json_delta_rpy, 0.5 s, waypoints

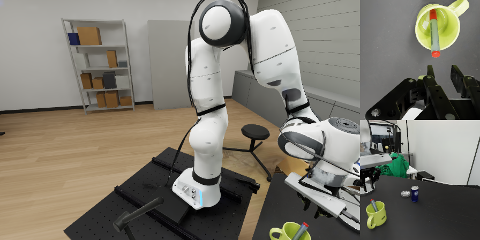R 370 53 195, 7 11 -99, -87 48 0, 30. Camera 206 -524 720, -50 76 -42, 84 55 0

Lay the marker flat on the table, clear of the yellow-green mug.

{"arm": {"position": {"x": 0.4, "y": -0.6, "z": -82.7}, "rotation": {"roll": -0.1, "pitch": 0.5, "yaw": 0.5}, "grip": 0.45}}
